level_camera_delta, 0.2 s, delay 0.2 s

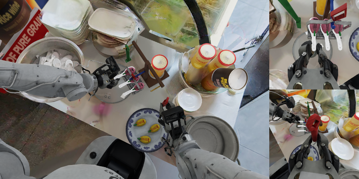R 117 665 124, -32 30 90, 94 0 34, 16. L -92 786 280, 59 70 39, 51 5 -86, 14. Camera 891, 0 96 27, 100 0 0

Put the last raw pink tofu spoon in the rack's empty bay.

R500500500500500500484 L502509497495500498486
